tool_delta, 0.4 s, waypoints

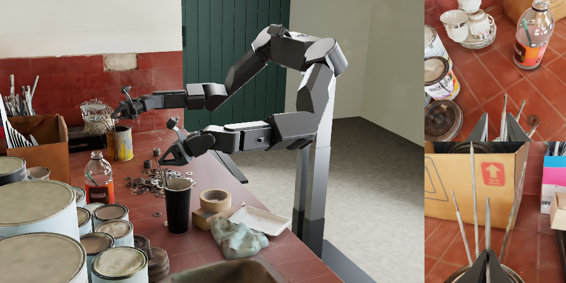R -424 602 1963, -77 20 -60, -61 6 79, 3. L -149 554 1345, -85 51 15, 20 4 98, 16. Base. Camera 792, 0 34 94, 100 0 0

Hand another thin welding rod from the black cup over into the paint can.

R499500500500500500497 L505504503499501501499 B500500500
